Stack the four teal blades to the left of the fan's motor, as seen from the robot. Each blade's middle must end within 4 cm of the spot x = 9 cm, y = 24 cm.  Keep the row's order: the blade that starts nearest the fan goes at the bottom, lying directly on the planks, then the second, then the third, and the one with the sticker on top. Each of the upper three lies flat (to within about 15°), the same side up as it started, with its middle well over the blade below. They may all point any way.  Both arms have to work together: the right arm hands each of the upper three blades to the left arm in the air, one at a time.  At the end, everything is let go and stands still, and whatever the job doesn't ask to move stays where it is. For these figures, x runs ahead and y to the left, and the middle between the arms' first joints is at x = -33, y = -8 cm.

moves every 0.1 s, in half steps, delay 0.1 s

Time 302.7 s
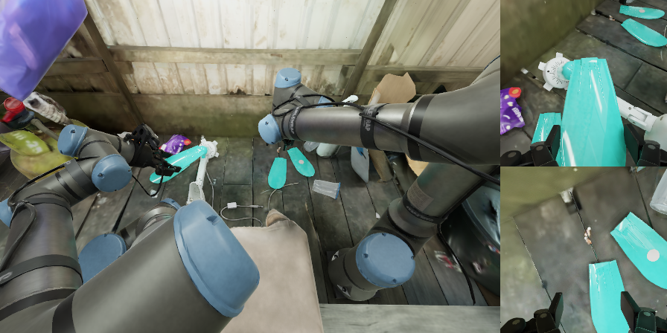C554 R531670398501600502594500466067 L433655366549578540562501422075

R534566497500482500500 L441506489
R514528499500494500500 L474504494
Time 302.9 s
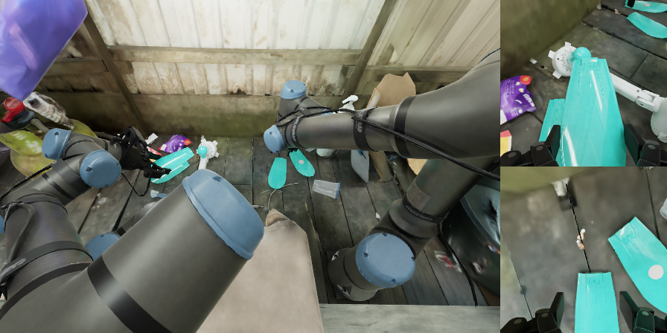C554 R536678398500600502597501475066 L425656365548578541563501423075

R507514498 L487502497
hold
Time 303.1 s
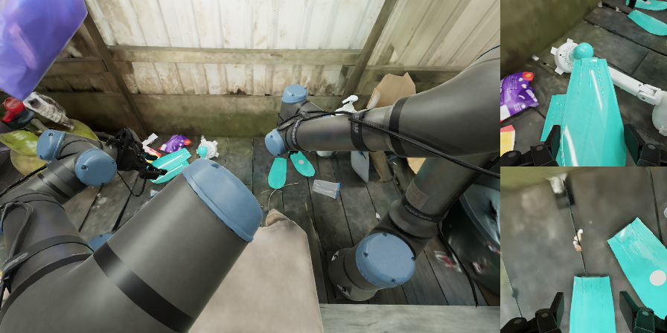C554 R537681398500600502597501477066 L423656364548578541563502423075

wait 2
R503518508499498492500 L491510511
R507534516500498484500 L485520521
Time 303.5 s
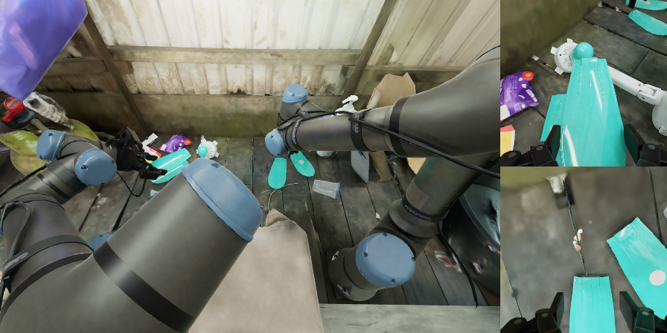C554 R537681398500600502597500477066 L422657364548578541563502423075

R506548518500498484500 L467548545499500502490
R504550511499500492500 L455568562
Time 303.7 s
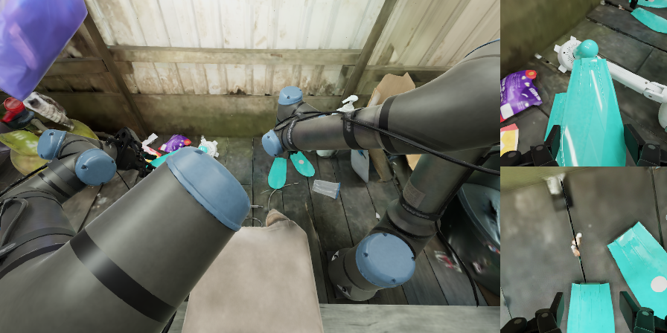C554 R537685399506600502597495478066 L420659367547578541563502423075

R500536506 L455602562
R502520501 L463620550
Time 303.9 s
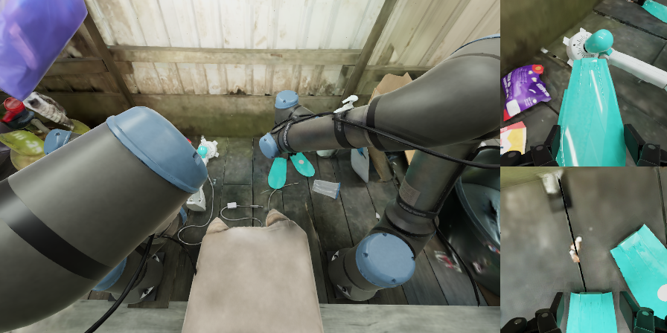C554 R537689400508600501597493478066 L416666373547579540563502423075

R503506500 L482612527
R501504498 L494594513
